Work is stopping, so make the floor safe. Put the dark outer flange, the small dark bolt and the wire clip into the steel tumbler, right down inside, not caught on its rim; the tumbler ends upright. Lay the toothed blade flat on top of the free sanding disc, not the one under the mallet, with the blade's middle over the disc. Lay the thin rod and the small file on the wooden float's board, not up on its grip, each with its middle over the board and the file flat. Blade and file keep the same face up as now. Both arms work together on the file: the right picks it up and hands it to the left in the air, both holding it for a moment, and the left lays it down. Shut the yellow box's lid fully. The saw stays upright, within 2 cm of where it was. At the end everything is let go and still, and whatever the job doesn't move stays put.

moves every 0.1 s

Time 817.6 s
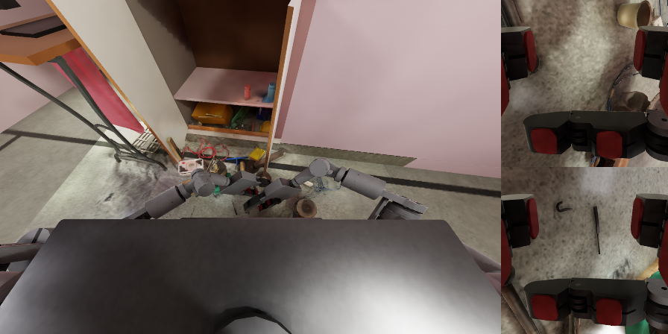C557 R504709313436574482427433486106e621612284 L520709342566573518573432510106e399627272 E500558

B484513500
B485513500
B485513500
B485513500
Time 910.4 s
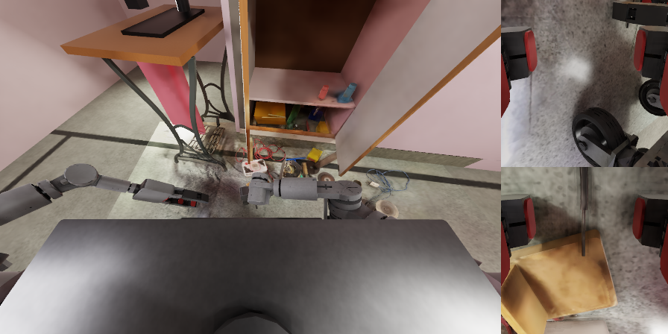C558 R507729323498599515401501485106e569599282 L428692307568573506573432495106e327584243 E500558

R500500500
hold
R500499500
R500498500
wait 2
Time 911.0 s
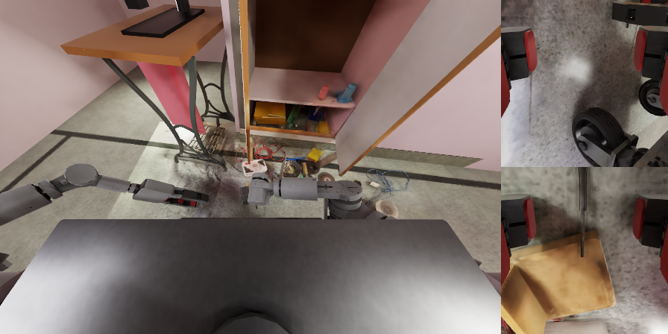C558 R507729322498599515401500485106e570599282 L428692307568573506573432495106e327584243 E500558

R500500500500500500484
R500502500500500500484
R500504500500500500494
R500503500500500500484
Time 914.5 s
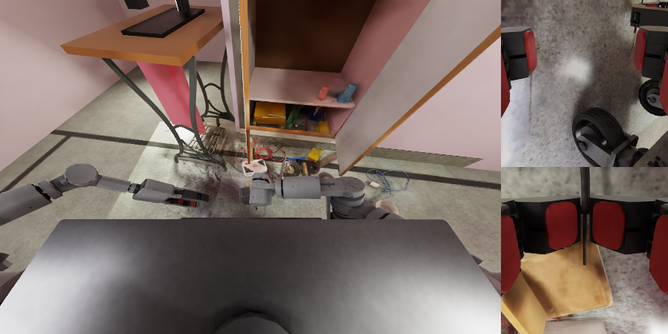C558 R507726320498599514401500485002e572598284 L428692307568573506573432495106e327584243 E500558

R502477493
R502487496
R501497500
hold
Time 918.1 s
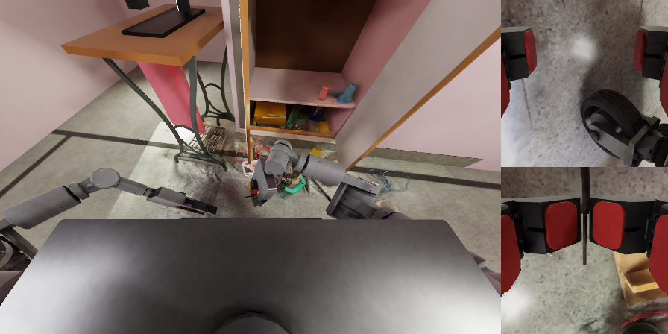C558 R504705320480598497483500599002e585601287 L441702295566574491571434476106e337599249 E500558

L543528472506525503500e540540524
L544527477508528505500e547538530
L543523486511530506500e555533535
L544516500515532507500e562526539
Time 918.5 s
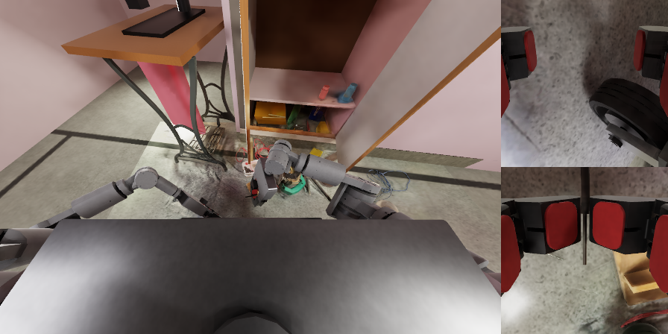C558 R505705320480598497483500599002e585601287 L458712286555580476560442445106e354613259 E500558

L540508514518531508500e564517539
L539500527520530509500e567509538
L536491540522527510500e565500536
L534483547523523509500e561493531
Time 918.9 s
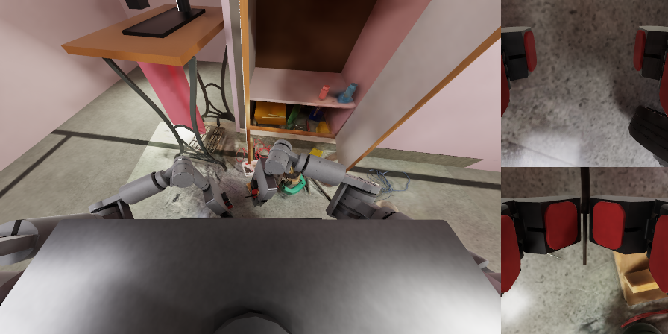C558 R505705320480598497483500599002e585601287 L476712298531594484531474408106e384616277 E500558

L529477549522519508500e552490524
L527473544518515507500e545488519
L519477535514510505500e533489514
L511485521509506503500e517493507
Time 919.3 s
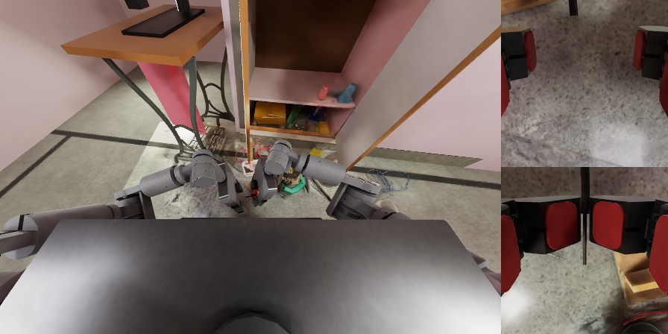C558 R505705320480598497483500599002e585601287 L486702314522598503513500401106e401612284 E500558

L505494508504502501500e507497503
L501499502
hold
hold
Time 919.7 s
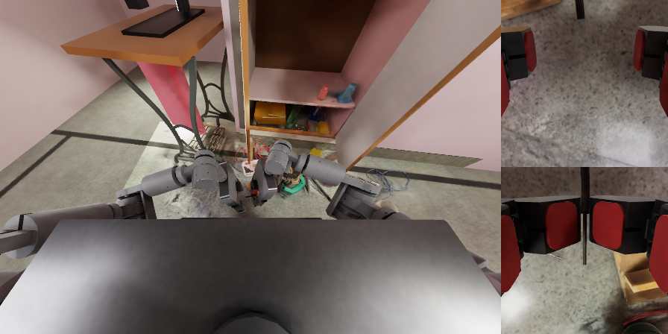C558 R505705320480598497483500599002e585601287 L486702315521598504512502401106e402612285 E500558

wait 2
L504501501
L507501502
L508501502e516508490
L506501502e518511486
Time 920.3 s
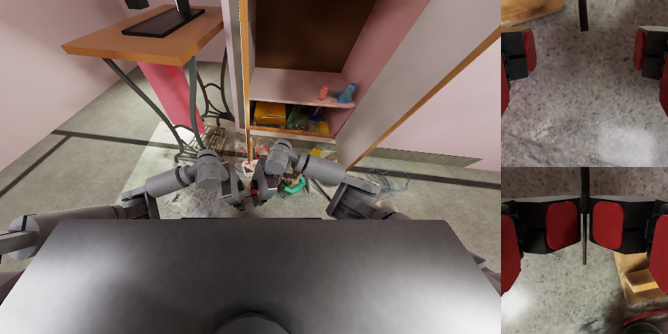C558 R505705320480598497483500599002e585601287 L488702316521598505512502401106e406613283 E500558

L506502499
L506502500
L505501502e513505492
L504501501e514506490
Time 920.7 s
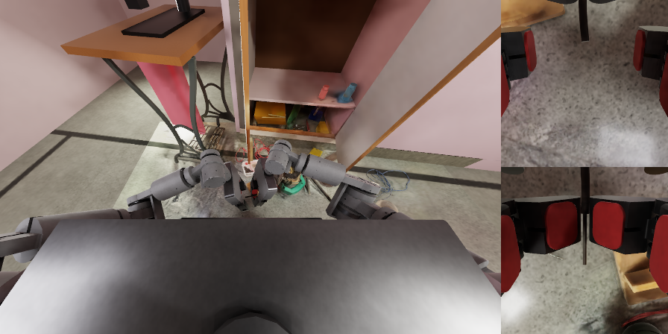C558 R505705320480598497483500599002e585601287 L490703317521598505512502401106e410615280 E500558

L504501500
L504501501
L503501501
L503501501
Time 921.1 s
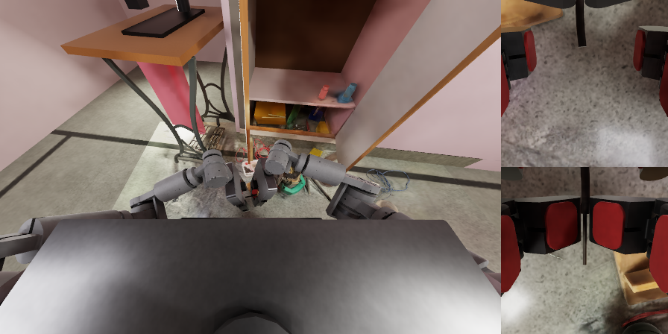C558 R505705320480598497483500599002e585601287 L491703317521598504512502401106e412616279 E500558

L504501501e510502495
L504500501e510502495
L504500501
L503501501
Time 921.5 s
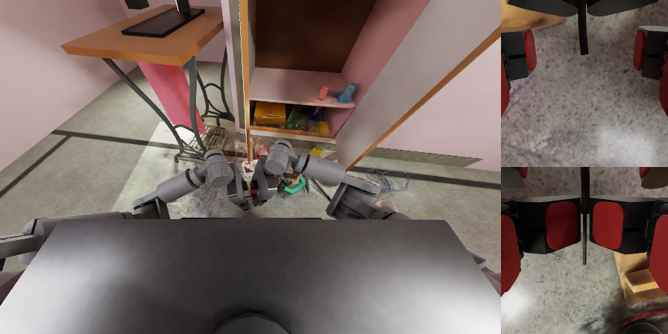C558 R505705320480598497483500599002e585601287 L493704317521598504512502401106e415616278 E500558

L504501501
L504501501499500500500
L503501501
hold
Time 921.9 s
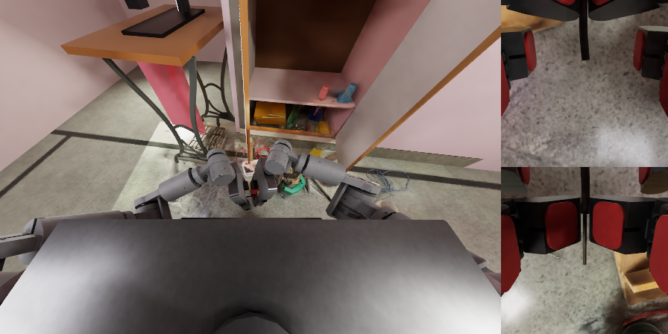C558 R505705320480598497483500599002e585601287 L494704318520598504512501401106e416615278 E500558

hold
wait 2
L500500500500500500460
L500499500500500500460
L500500500500500500460
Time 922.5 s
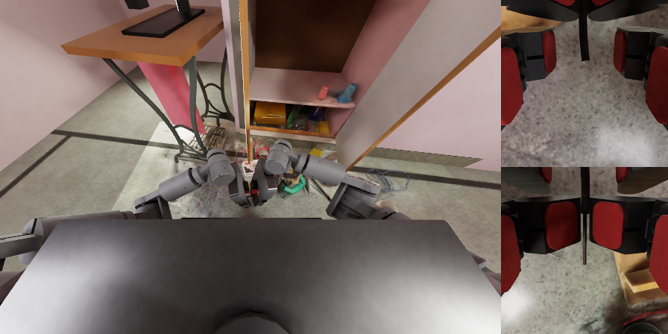C558 R505705320480598497483500599002e585601287 L494704318521598504512501401070e416615278 E500558

L500500500500500500460
L500500500500500500496
L500500500500500500474
hold
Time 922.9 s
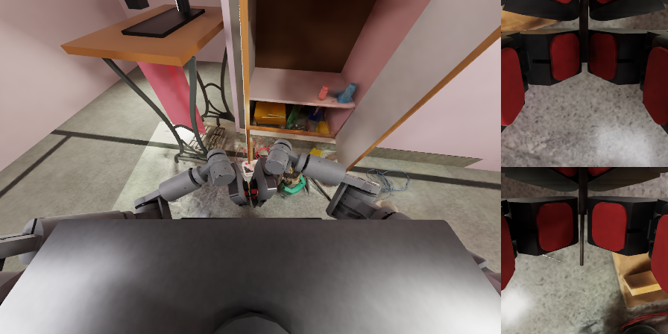C558 R503705320479598497483499599002e585601287 L494705318520598503512501401002e416615278 E500558

hold
hold
hold
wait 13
L500501500500500500540
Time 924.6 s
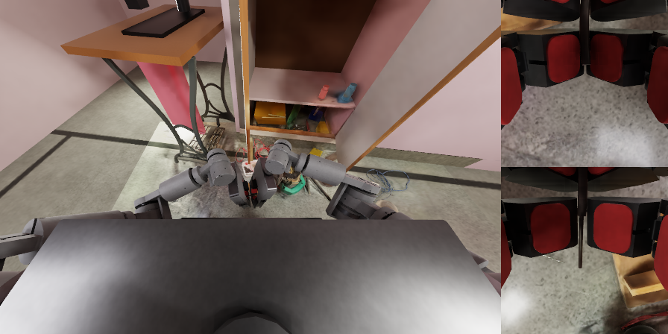C558 R503705320479598497483499599001e585601287 L494705318520598503512501401006e416615278 E500558

L500501500500500500540
L500500500500500500540
L500500500500500500540
L500501500500500500540
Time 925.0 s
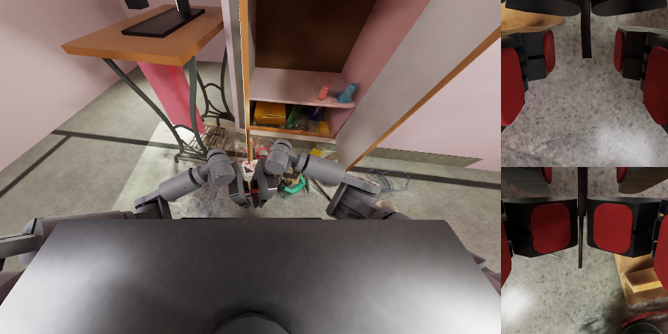C558 R505705320479598497483500599001e585601287 L494705318520598503512501401084e416615278 E500558

L500501500500500500530
L500499500500500500516
L499498499
L499497499
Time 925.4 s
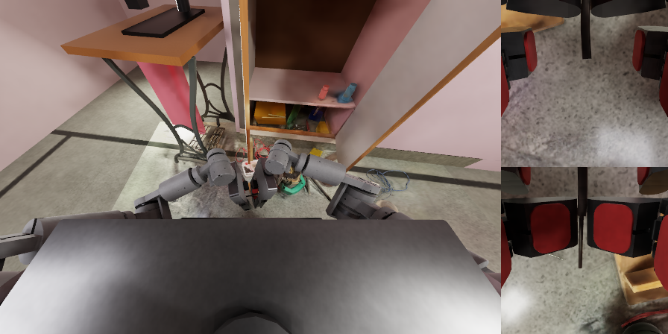C558 R505705320479598497483500599001e585601287 L494704318521598503512501401106e416615278 E500558

L499497500
L500497500
L500497500
hold
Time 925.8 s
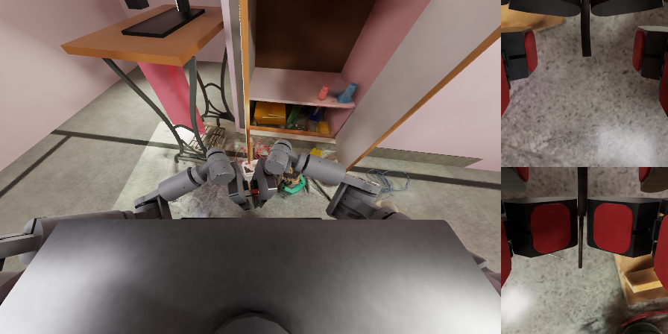C558 R505705320479598497483500599001e585601287 L494703318520598503512501401106e416615278 E500558

hold
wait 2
L500497500
L500495500
L501494500
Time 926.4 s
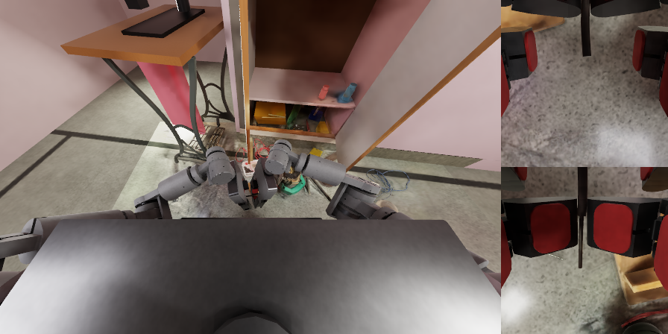C558 R505705320479598497483500599001e585601287 L494702318520598503512501401106e416615279 E500558

L501494499
L501495499
L500497500
hold
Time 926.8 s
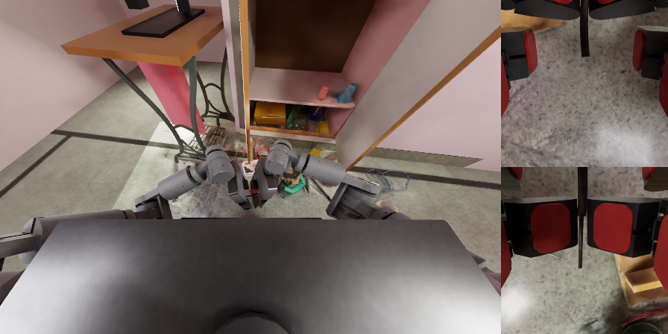C558 R505705320479598497483500599001e585601287 L494700317520598503512501401106e417614279 E500558

hold
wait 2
L500500500500500500460
L500499500500500500460
L500499500500500500460
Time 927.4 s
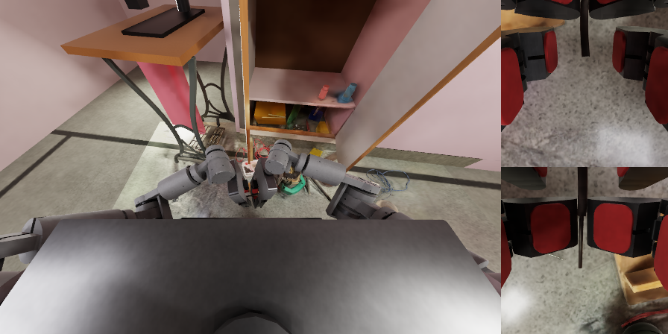C558 R505705319479598497483500599001e585601287 L494700317520598503512501401047e417614279 E500558

L500500500500500500460
L501500500500500500477
L501500500500500500482
hold
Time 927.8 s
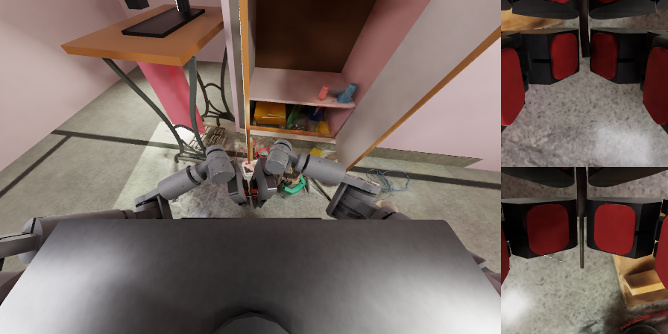C558 R504705320479598497483499599000e585601287 L494700317520598503512501401003e417614279 E500558

hold
hold
hold
hold
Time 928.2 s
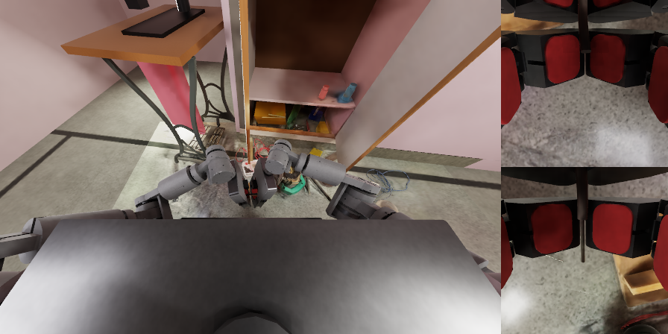C558 R504705320479598497483499599001e585601287 L494700317520598503512501401002e417614279 E500558

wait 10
L499502500
L499503500
L499502500
L500503500
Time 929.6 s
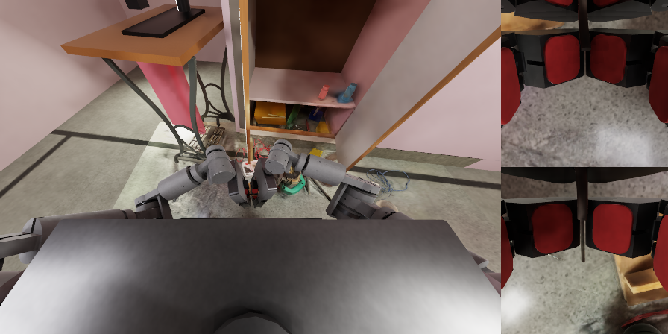C558 R504705320479598497483500599001e585601287 L494700317521598503512501401001e417614279 E500558

L499504500
L499503500
hold
hold
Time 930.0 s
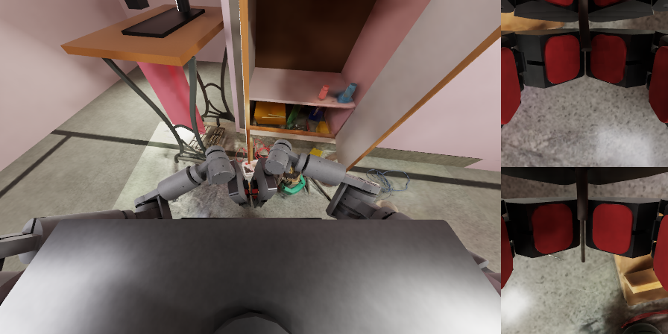C558 R504705320479598497483500599001e585601287 L495701317521598504512501401001e417615279 E500558

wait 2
L500500500500500500540
L500500500500500500540
L500500500500500500540
L501500500500500500540
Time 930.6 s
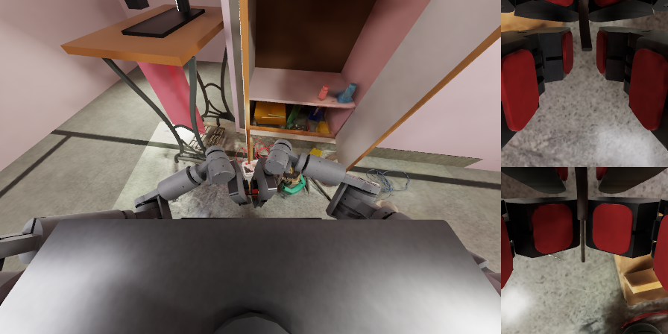C558 R504705320479598497483500599001e585601287 L494701318521598504512501401060e417615279 E500558

L500500500500500500540
L500500500500500500533
L500500500500500500519
L500500500500500500506
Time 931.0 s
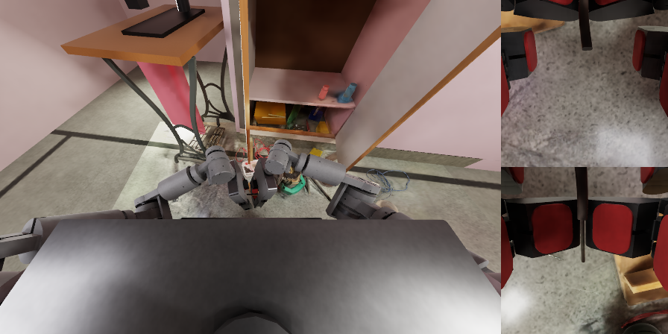C558 R504705320479598497483500599001e585601287 L494701318521598503512501401106e417615279 E500558

hold
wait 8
L499496500
L498492500
L497489500
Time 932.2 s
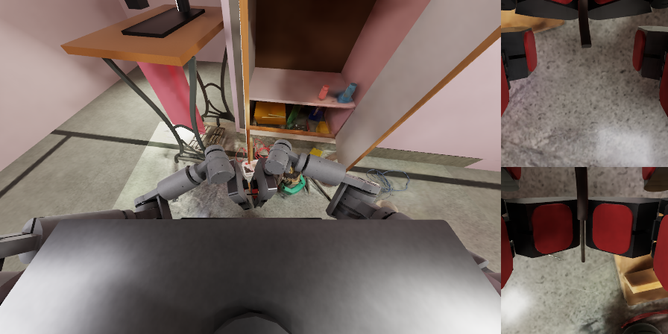C558 R504705320479598497483500599001e585601287 L494699317521598503512501401106e417614279 E500558

L497487499
L497486499
L497486500
L498489500
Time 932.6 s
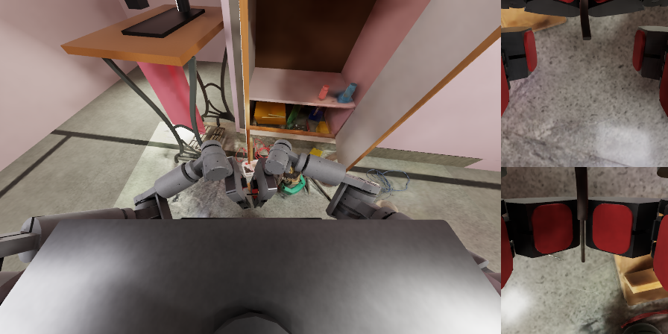C558 R504705320479598497483500599001e585601287 L492694317520598503512501401106e417613280 E500558

L498491500
L499495500
hold
hold
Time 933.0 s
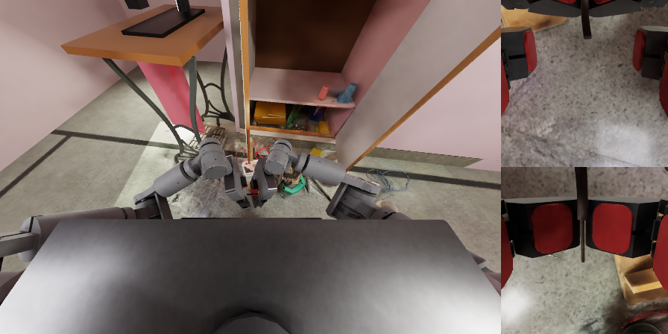C558 R504705320479598497483500599001e585601287 L492692317520598503512501401106e417613281 E500558

hold
L501500500500500500484
L503501500500500500484
L503501500500500500507
L503500500500500500476
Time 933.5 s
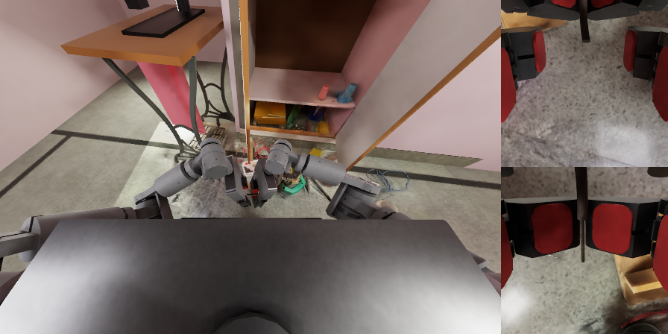C558 R504705320479598497483500599001e585601287 L493692317521598503512501401069e417613281 E500558

L504500500500500500477
L503500500500500500515
L503500500500500500474
L503500500500500500479
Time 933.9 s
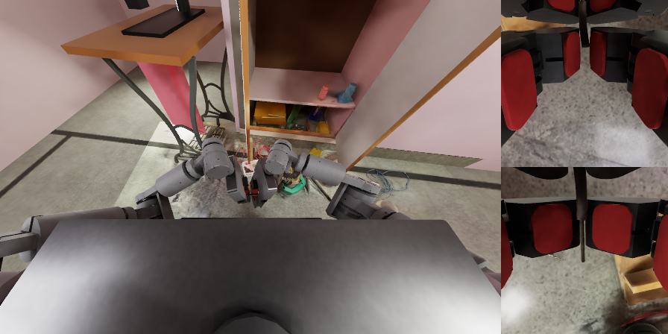C558 R504705320479598497483500599001e585601287 L494692317521598503512501401020e418612281 E500558

L502500500500500500496
L501500500500500500480
hold
hold
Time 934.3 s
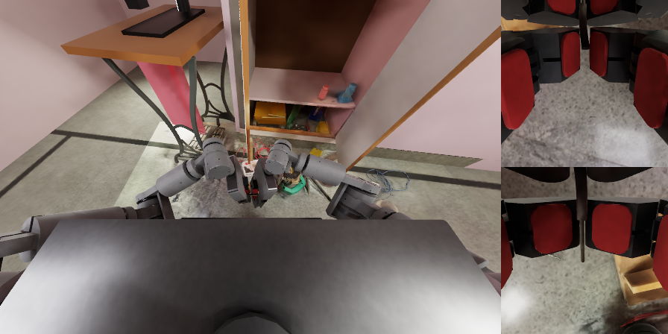C558 R504705320479598497483500599001e585601287 L494692317521598503512501401021e419612281 E500558

L500500500500500500512
hold
hold
hold
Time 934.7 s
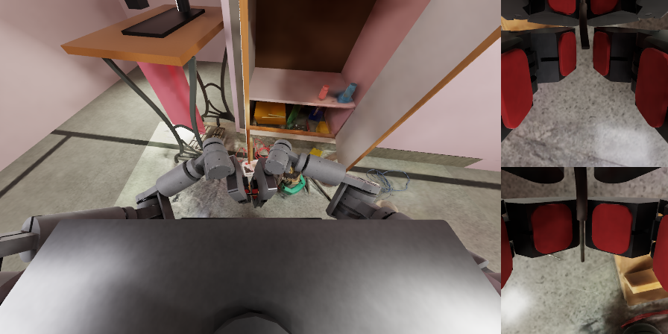C558 R504705320479598497483500599001e585601287 L494692317521598503512501401021e419612281 E500558

hold
L500500500500500500506
L500500500500500500512
L500501500500500500510
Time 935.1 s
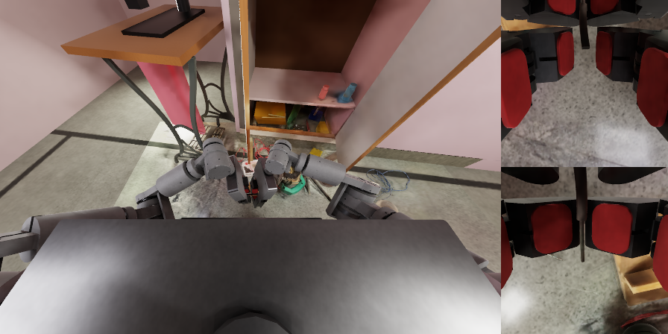C558 R504705320479598497483500599001e585601287 L494692317521598503512501401029e419612281 E500558

hold
hold
hold
L500500500500500500507
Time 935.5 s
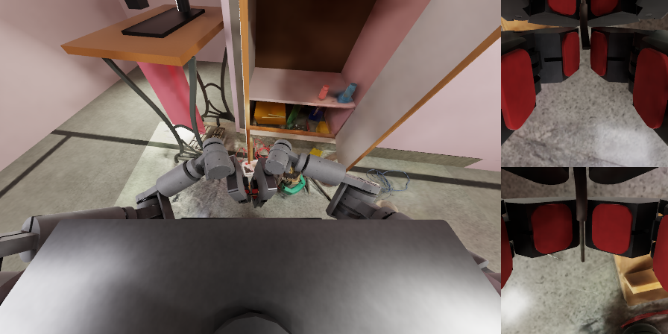C558 R504705320479598497483500599001e585601287 L495692317521598503512501401024e419612281 E500558

L500500500500500500510
hold
hold
hold
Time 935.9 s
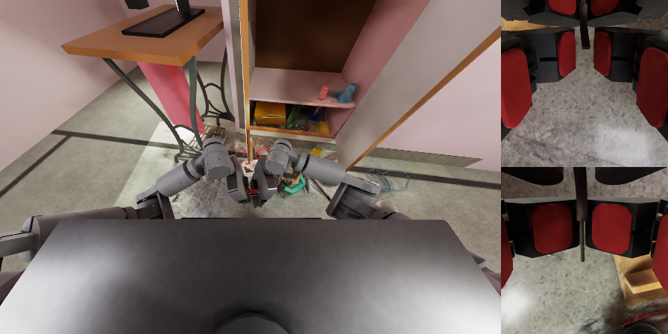C558 R504705320479598497483500599001e585601287 L495692317521598503512501401020e419612281 E500558

hold
L500500500500500500506
L500500500500500500508
L500500500500500500515
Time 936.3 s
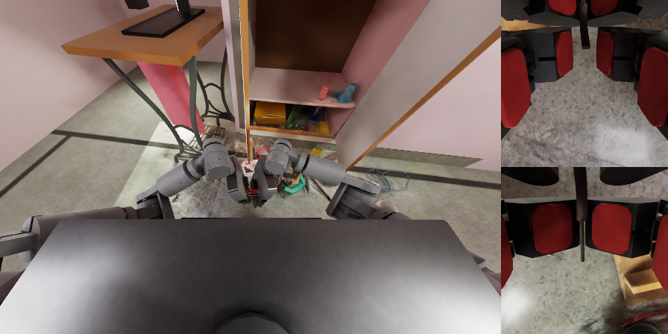C558 R504705320479598497483500599001e585601287 L495692317521598503512501401029e419612281 E500558

hold
hold
hold
hold
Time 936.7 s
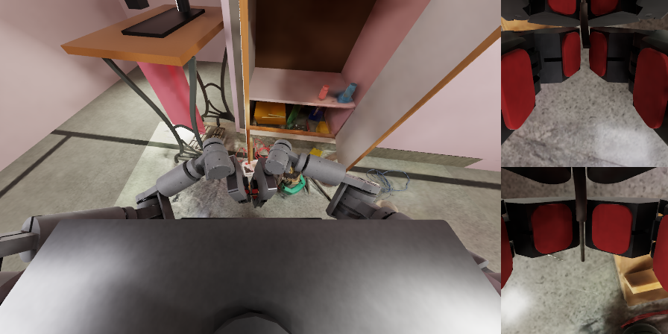C558 R504705320479598497483500599001e585601287 L495692317521598503512501401021e419612281 E500558

L500500500500500500513
L500500500500500500510
hold
hold
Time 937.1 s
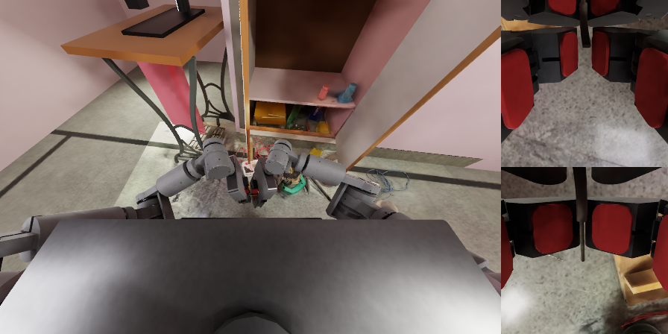C558 R504705320479598497483500599001e585601287 L494692317521598503512501401018e419612281 E500558

hold
L500500500500500500510
L500500500500500500509
L500500500500500500509
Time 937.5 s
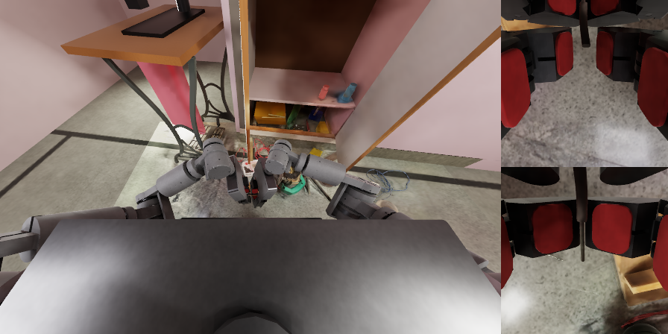C558 R504705320479598497483500599001e585601287 L494692317520598503512501401028e419612281 E500558

L500499500500500500485
L500500500500500500488
L500500500500500500509
hold
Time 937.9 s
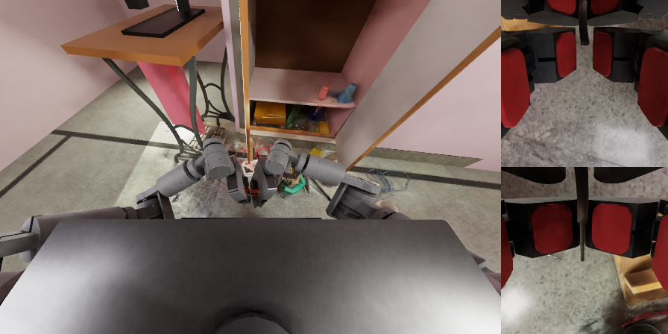C558 R504705320479598497483500599001e585601287 L494692317520598503512501401016e419612281 E500558

L500500500500500500508
hold
hold
hold
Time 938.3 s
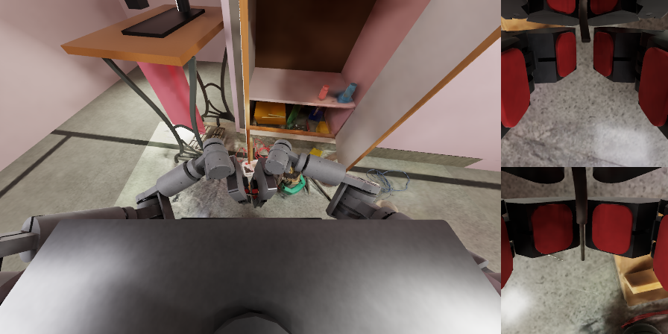C558 R504705320479598497483500599000e585601287 L494692317520598503512501401016e419612281 E500558

hold
hold
hold
L500500500500500500506
hold
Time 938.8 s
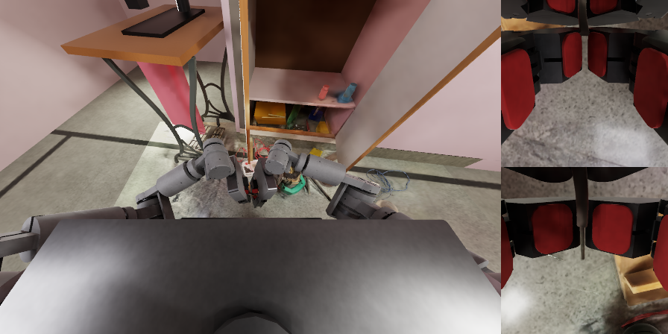C558 R504705320479598497483500599000e585601287 L494692317520598503513501401011e419612281 E500558

L500500500500500500507
L500500500500500500507
hold
L500500500500500500507
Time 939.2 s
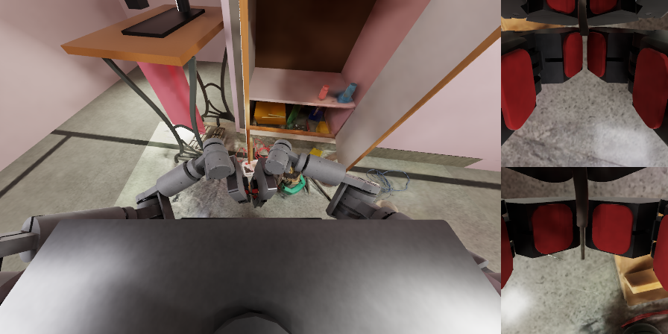C558 R504705320479598497483500599000e585601287 L494692317520598503512501401010e419612281 E500558

L500500500500500500507
L500500501500500500507
L500500500500500500507
hold
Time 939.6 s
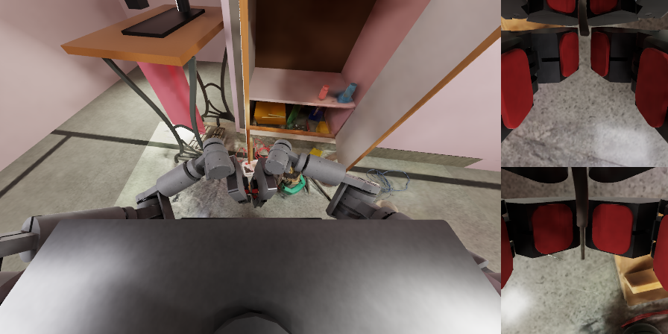C558 R504705320479598497483500599000e585601287 L494692317520598503512501401015e419612281 E500558

hold
hold
hold
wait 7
L500500501500500500507
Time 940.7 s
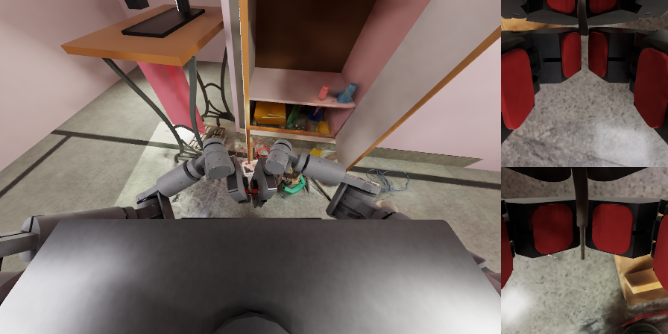C558 R504705320479598497483500599000e585601287 L494692317520598503512501401010e419612281 E500558

L500500501500500500507
L500500500500500500507
L500500500500500500507
hold
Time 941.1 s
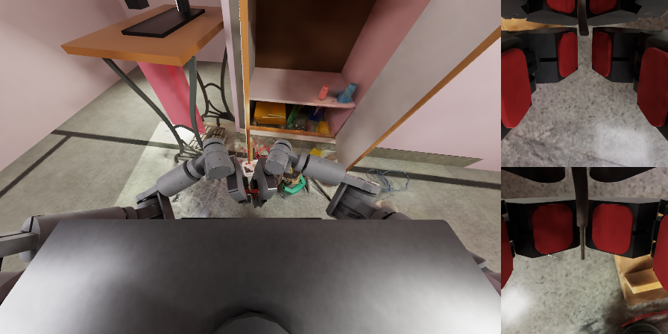C558 R504705320479598497483500599000e585601287 L494692317520598503512501401015e419612281 E500558

hold
hold
hold
hold
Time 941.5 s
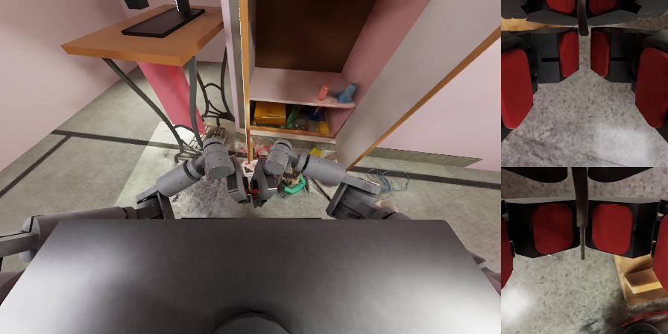C558 R504705320479598497483500599000e585601287 L494692317520598503512501401014e419612281 E500558

hold
hold
hold
hold
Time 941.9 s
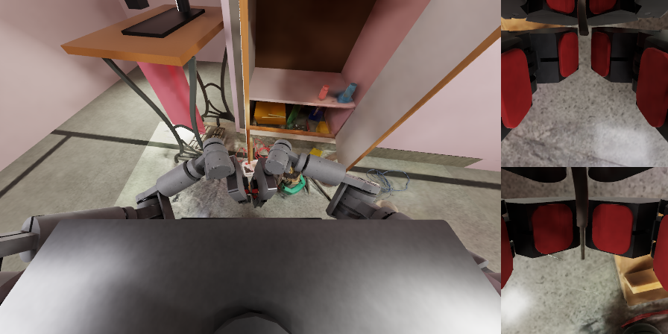C558 R504705320479598497483500599000e585601287 L494692317520598503512501401014e419612281 E500558

hold
hold
hold
hold
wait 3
